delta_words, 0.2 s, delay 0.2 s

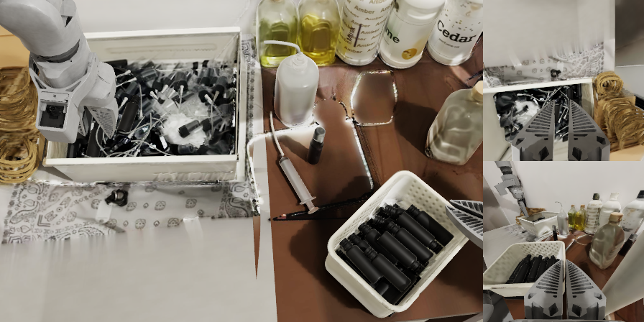R 327 793 303, -60 52 61, 73 6 68, 5. L -236 789 444, -4 100 7, -99 -5 9, 32. Camera 894, 0 90 44, 100 0 0

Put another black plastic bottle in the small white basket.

R down 2 near 2 tipaway 0 close 4 L left 31 down 16 away 10 tipnear 1 cw 3 tipleft 1 open 2
